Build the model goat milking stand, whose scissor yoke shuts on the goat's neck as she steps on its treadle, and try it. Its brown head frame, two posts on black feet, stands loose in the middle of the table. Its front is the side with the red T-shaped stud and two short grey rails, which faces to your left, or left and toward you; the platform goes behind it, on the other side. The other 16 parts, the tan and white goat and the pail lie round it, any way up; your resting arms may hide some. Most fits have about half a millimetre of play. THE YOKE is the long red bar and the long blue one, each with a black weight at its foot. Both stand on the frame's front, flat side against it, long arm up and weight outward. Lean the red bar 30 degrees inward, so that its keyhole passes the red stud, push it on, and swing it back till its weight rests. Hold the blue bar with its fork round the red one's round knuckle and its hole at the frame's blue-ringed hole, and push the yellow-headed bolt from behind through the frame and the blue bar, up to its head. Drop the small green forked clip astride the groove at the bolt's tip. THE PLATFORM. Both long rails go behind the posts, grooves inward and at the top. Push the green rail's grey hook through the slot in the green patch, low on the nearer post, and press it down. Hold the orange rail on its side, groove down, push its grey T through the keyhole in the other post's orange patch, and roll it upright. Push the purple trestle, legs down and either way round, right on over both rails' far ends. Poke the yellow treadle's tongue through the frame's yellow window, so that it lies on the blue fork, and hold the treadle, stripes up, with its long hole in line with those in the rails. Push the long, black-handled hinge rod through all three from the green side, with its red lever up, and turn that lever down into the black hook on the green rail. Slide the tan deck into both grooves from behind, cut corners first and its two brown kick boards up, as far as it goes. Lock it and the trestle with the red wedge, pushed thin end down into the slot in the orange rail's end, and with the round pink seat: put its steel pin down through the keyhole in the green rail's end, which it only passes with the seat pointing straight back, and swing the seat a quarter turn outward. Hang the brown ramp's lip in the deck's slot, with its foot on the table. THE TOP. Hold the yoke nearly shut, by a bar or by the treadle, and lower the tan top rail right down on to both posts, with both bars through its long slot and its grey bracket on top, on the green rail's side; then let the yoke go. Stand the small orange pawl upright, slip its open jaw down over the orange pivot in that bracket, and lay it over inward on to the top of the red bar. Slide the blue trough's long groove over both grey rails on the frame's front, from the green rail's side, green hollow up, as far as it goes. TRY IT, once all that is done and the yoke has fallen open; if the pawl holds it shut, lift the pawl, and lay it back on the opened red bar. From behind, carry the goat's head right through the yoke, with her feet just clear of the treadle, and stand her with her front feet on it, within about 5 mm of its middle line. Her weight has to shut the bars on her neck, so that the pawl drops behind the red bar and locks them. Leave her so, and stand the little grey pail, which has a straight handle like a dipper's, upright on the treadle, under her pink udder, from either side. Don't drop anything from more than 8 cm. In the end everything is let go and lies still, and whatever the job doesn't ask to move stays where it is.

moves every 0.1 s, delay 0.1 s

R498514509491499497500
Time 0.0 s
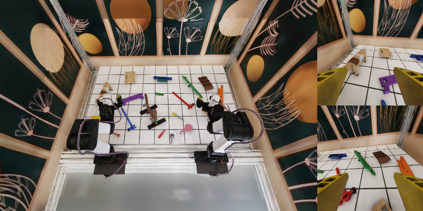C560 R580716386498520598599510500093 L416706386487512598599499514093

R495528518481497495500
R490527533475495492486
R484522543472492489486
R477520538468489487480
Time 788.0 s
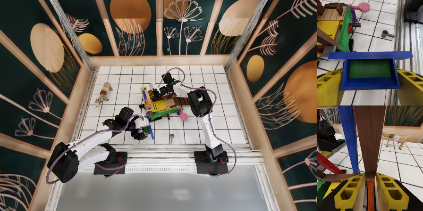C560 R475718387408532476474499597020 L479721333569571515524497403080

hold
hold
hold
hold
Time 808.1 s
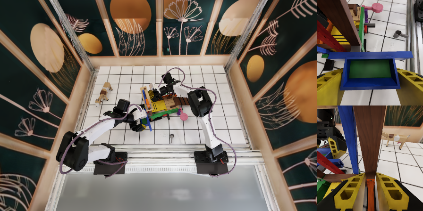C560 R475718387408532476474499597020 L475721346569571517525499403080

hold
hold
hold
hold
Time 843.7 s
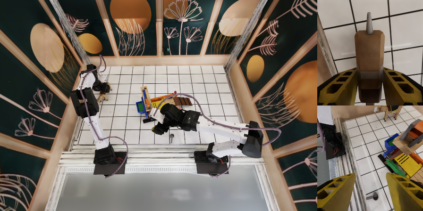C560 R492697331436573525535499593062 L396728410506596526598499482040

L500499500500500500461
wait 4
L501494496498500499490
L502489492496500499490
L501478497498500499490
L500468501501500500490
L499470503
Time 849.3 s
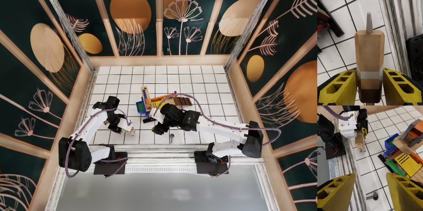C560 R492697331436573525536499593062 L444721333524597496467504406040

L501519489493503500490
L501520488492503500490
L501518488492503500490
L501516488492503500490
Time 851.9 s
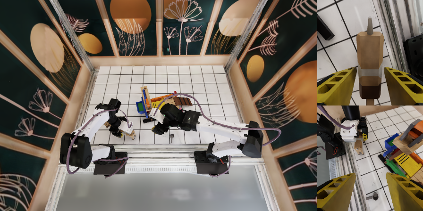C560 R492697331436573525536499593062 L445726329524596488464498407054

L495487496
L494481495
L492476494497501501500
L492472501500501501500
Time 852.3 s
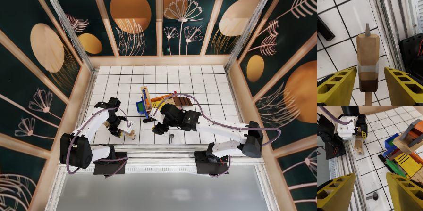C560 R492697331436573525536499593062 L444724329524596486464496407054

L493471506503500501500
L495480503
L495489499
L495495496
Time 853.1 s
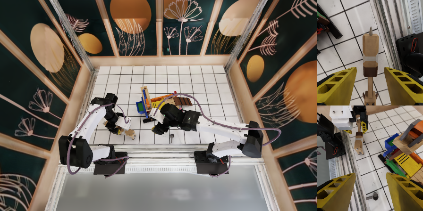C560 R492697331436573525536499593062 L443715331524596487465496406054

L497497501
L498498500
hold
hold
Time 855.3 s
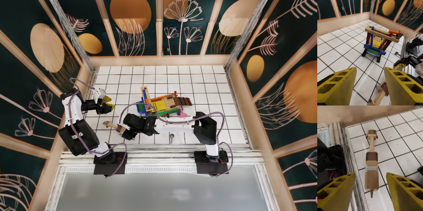C560 R448714328437574523534499594062 L431685361581542541553479418054

R487506505501501503500 L475486518505487482500
R489499504501501504500 L486491513504493488500
R490498504501501503500 L492494511503496491500
R491499505501501503500 L496495510503498493500
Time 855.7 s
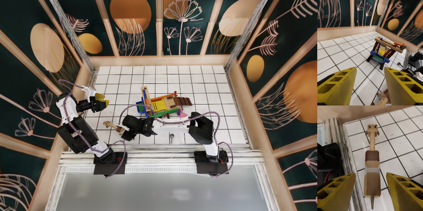C560 R447717328437574523534499594062 L424682365579531553561473425054

R491499505 L497496509503498494500
R491500504 L497497509503498494500
R492500503 L497497508503499494500
R495502503 L498498506502499495500
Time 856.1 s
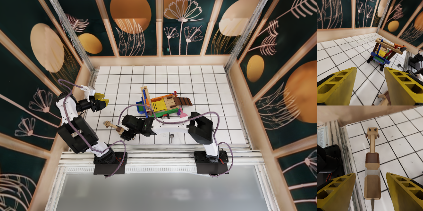C560 R445717329436573524534499594062 L423681366579528554561473426054

R498502502 L499500504501499497500
hold
hold
L501501498
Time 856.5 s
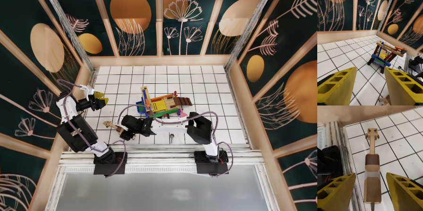C560 R444717329435572524534499594062 L422680368579525556561472426054

L502502497
L502502497
L501501498
hold
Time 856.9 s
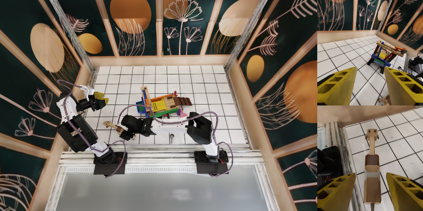C560 R444717329435572524534499594062 L423681367580524556561471426054

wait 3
R497503503499501499500
R494505506
R492508507
R493512507
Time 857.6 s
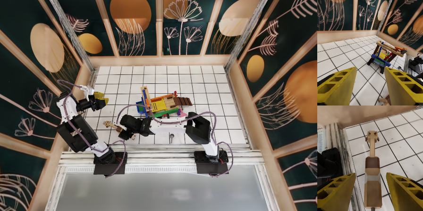C560 R442717330435572525535499594062 L423681367579524556561471426054

R493515507
R493515508
R494512507
R495508507
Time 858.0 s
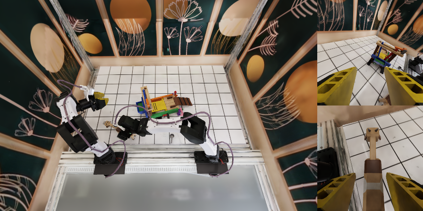C560 R440722331436573524535499594062 L423681367579524556561471426054

R494504506
R494503506
R496503506
R498504505
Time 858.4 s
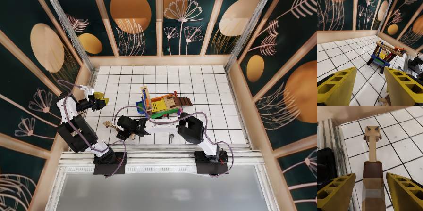C560 R438724332436573524535499594062 L423681367580524555561471426054

R501504505
R502505504
R502504504
R503505503
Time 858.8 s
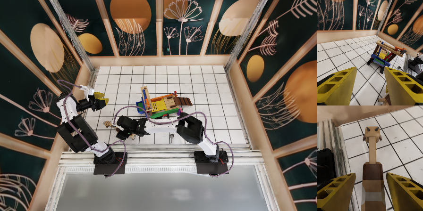C560 R437724332436572525535499594062 L423681367579525555561471426054

R504507503
R504507503
R505507503
R505507503
R505507502
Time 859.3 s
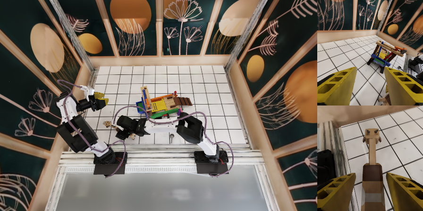C560 R437724332435572525536499593062 L423681367579525555561471426054

R505508500
R504507498
R502504498
hold
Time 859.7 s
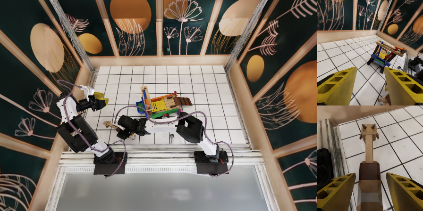C560 R438725333436573525536499593062 L423681367579525555561471426054

hold
hold
R500500499500500500460
R500500499500500500460
R500500499500500500460
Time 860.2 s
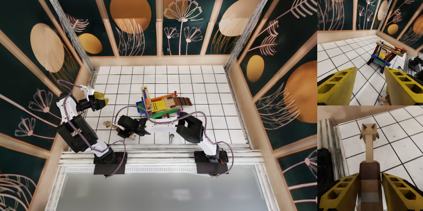C560 R438725333436573525536500593041 L423681367579525555561471426054

R500500499500500500461
R500500500500500500461
R500500500500500500461
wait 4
R503497499500500498490
R506494498499500496490
R503481499499500498490
R500469499500500500490
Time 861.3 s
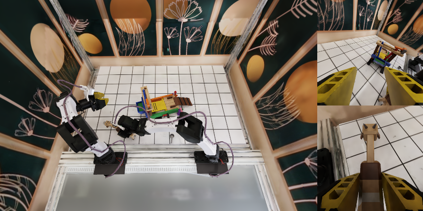C560 R438725333436573525536500593040 L423681367579525555561471426054

R500469500
R498470500
R497470500501500503490
R496470500501500504490
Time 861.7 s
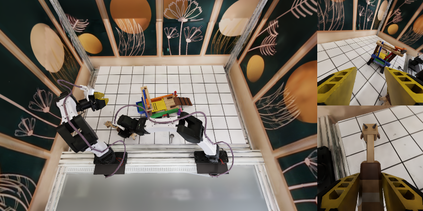C560 R439725333439575524536499593040 L423681367579525555561471426054

R496470500501500504490
R496470500501500504490
R495471500501500505490
R494471501501500506490
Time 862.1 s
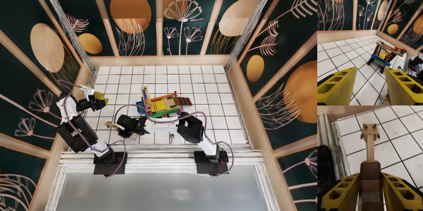C560 R440725333441577524536499593040 L423681367579525555561471426054

R492472501501500507490
R492473501502500507490
R493477501502500507490
R495485501501500505490
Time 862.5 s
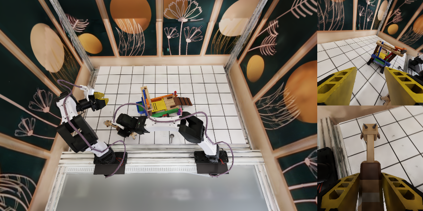C560 R439721333439575524536499593040 L423681367579525555561471426054

R496495501
R496501501
R496503501
R496503501
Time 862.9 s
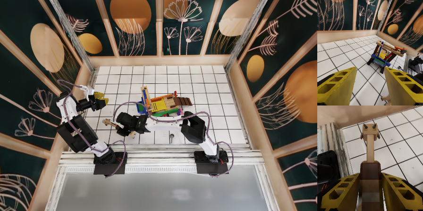C560 R439717333437574525536500593040 L423681367579525555561471426054

R497503501
R498504500
R499505500
R500506500
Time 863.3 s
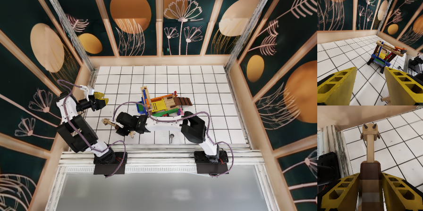C560 R438717333436572525536500593040 L423681367579525555561471426054

R501506500
R501507500
R501507500
R509498497499501494490
R517490494498501490490
R524466490499501489490
R531444488501502490490
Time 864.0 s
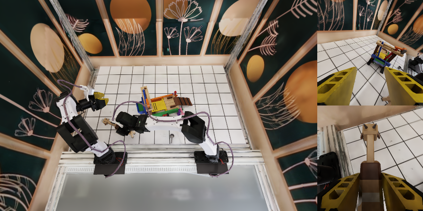C560 R439715333437574524536500593040 L423681367579525555561471426054

R540426487503502491490
R547413487506502493490
R556412492508502493490
R563420498510503491490
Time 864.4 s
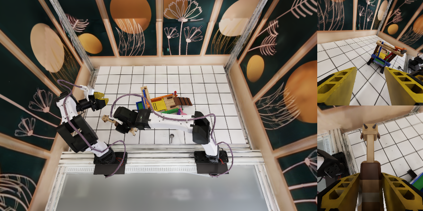C560 R444695330440575527537496593040 L423681367579525555561471426054

R571433506513503488490
R576443512515503485490
R580452521517503483490
R581453529519504482490
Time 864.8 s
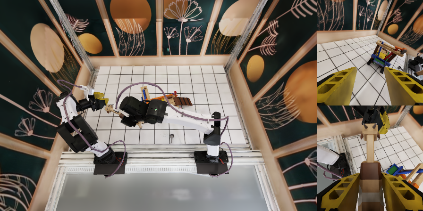C560 R458670331441572536538486591040 L423681367579525555561471426054

R583458541521505480490
R585461548523507478490
R587469551523507475490
R587474550523506472490
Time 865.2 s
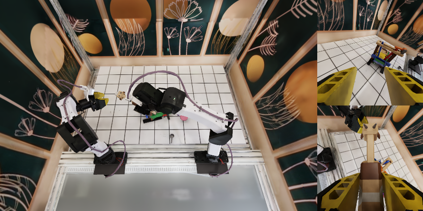C560 R474656341448570549540469586040 L423681367579525555561471426054

R586480549521505468490
R586483548519505466490
R585489546515503464490
R585495544511502462490
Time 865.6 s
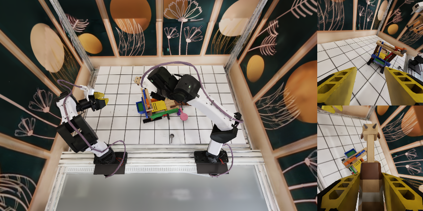C560 R498646360468567567535443574040 L423681367579525555561471426054

R582506540504498461490
R577514538498494460490
R563535533488486463490
R547553530478479467490
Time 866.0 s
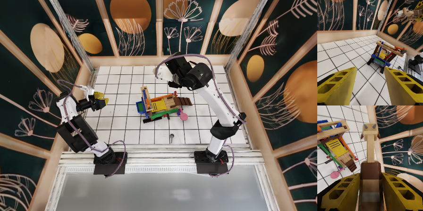C560 R518644374487567573521430568040 L423681367579525555561471426054

R524577522467471477490
R507590515460466486490
R492589500457465500490
R483586488456467510490
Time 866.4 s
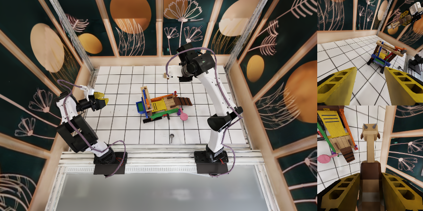C560 R531660389490583555494444583040 L423681367579525555561471426054

R475576477456469520490
R471567470456472526490
R469554471459476533490
R469543472461480538490
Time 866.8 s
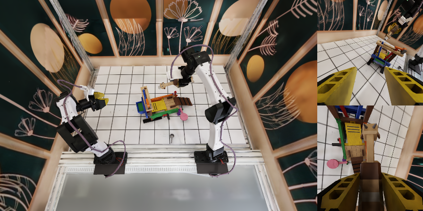C560 R526678392468591525479467592040 L423681367579525555561471426054

R473542475465486536490
R477542480470492533490
R484541476474496521490
R489538471477498511490
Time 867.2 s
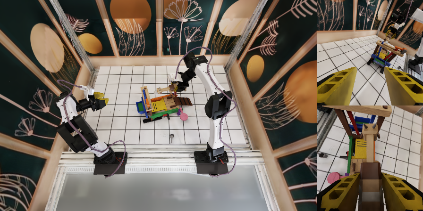C560 R519694390440580496474485595040 L423681367579525555561471426054

R492524473481498507490
R494513474483498505490
R495504476484499505490
R495504474484499505490
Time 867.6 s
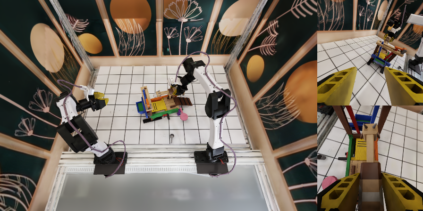C560 R518701390437578493474487596040 L423681367579525555561471426054

R496504474483499505490
R496504473483499505490
R497503474484499504490
R498503476485499503490
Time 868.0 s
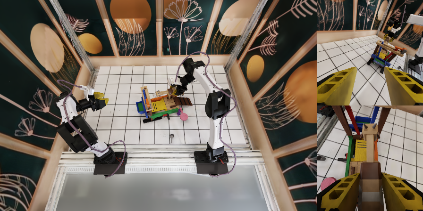C560 R517702389435576492474488596040 L423681367579525555561471426054

R500502479487499502490
R501502482488499501490
R502503486491499499490
R502503489493500498490
